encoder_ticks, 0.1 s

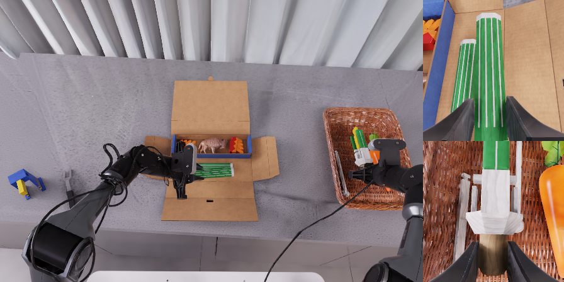R joints -32 88 -68 20 51 -44, 334 -443 95, 50 1 -86, 1 -100 0, 22. L joints -21 102 -69 -52 48 98, 335 28 58, 16 -67 -73, -99 -6 -16, 25. Camera -3 -10 854, 49 0 -87, 1 -100 0
1680,3049,1279,2272,2632,1548,22,1815,3213,1260,1452,2600,3165,25

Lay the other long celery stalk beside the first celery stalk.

1678,3062,1332,2292,2572,1520,0,1809,3229,1284,1429,2570,3204,0
